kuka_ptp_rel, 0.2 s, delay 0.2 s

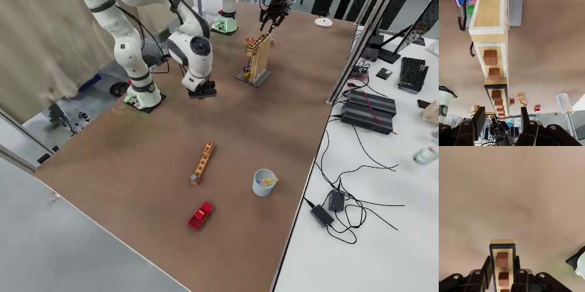R joints 39 -11 -43 -142 10 116 43, 371 -491 187, -29 29 -91, -77 -63 4, 31. L joints -8 17 -33 -108 -49 140 -87, 500 8 317, -4 -73 -68, 100 -9 3, 49. Camera 850 -1135 850, -29 50 -82, 87 49 -1

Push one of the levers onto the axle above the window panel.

R: PTP_REL {A1 -0.35, A2 -1.12, A3 3.84, A4 1.73, A5 0.86, A6 -1.12, A7 5.52}
R: GRIP(0.3)
L: PTP_REL {A1 1.98, A2 -1.72, A3 0.69, A4 -1.72, A5 0.81, A6 -3.65, A7 4.18}
L: GRIP(48.5)
